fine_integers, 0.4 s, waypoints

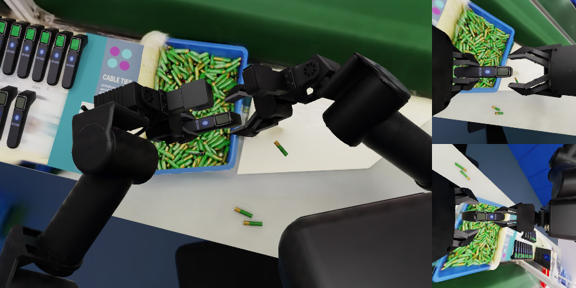R 380 39 174, 0 72 -69, 100 0 0, 64. L 378 136 148, -1 -45 -90, -100 2 0, 29. Camera 152 117 941, 22 -4 -97, -18 -98 0
37956,3868,17391,-17456,-17502,-7491,6356,37817,13580,14846,19437,-19784,4529,2932

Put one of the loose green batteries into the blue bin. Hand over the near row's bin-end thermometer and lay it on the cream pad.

37895,3929,17335,-17453,-17498,-7473,6407,37874,12346,15727,19460,-19660,4619,0
